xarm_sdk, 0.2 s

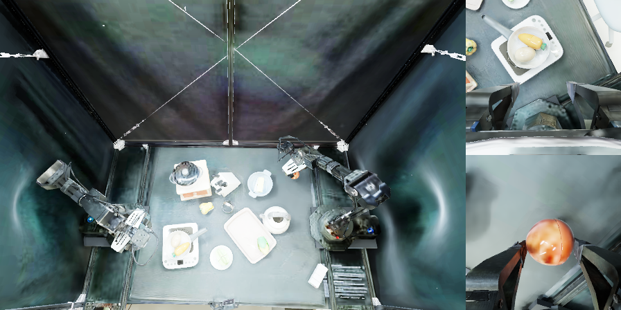R 250 -312 58, -2 0 -100, 53 -85 -1, 51. L -85 315 225, -17 -33 -93, -89 46 0, 63. Camera -241 -15 1249, 44 0 -90, 1 -100 0
right.set_servo_cartesian([250.1, -311.5, 57.8, -179.4, 0.9, 31.9])
right.set_gripper_position(690)
left.set_servo_cartesian([-84.8, 315.2, 224.9, -179.9, -21.6, -117.6])
left.set_gripper_position(850)

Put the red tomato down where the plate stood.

right.set_servo_cartesian([252.0, -312.8, 46.0, -179.4, 0.8, 32.4])
right.set_gripper_position(635)
left.set_servo_cartesian([-84.7, 315.4, 224.8, -179.8, -21.6, -117.6])
